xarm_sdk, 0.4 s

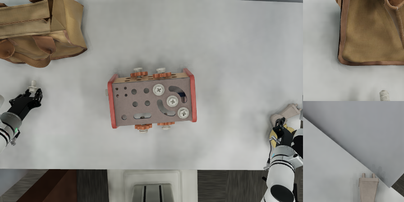R 302 -428 80, 33 -49 -81, -71 -69 13, 50. L 411 383 62, 44 -3 -90, 7 -100 6, 31. Camera 489 4 858, -13 0 -99, 0 -100 0
right.set_servo_cartesian([302.0, -428.5, 79.6, 170.6, -35.3, -40.1])
right.set_gripper_position(689)
left.set_servo_cartesian([411.0, 383.3, 61.7, 176.0, -25.6, 5.6])
left.set_gripper_position(425)

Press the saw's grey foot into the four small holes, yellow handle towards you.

right.set_servo_cartesian([323.0, -444.2, 55.7, 169.0, -40.9, -39.8])
right.set_gripper_position(696)
left.set_servo_cartesian([406.8, 346.0, 86.8, 171.8, -20.8, 17.7])
left.set_gripper_position(245)
